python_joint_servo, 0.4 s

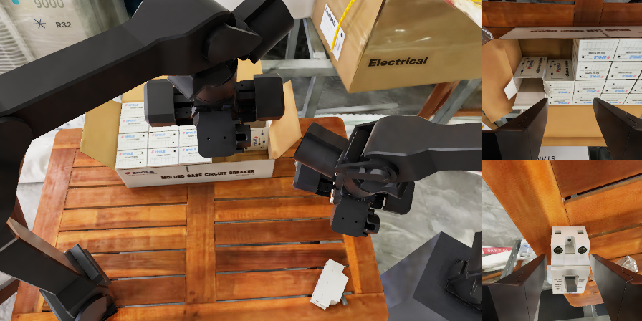R joints 7 86 46 -45 19 -104, 179 -128 30, 33 -10 -94, 31 95 1, 42. L joints 8 89 82 -70 -15 131, 244 96 177, 34 1 -94, -2 100 0, 44. Camera -111 80 636, 51 -3 -86, -5 -100 1
right.servo_j([0.120, 1.492, 0.801, -0.787, 0.336, -1.819])
right.gripper.move(0.042)
left.servo_j([0.133, 1.557, 1.435, -1.222, -0.268, 2.288])
left.gripper.move(0.044)

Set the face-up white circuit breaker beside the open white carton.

right.servo_j([0.118, 1.512, 0.781, -0.750, 0.339, -1.817])
right.gripper.move(0.022)
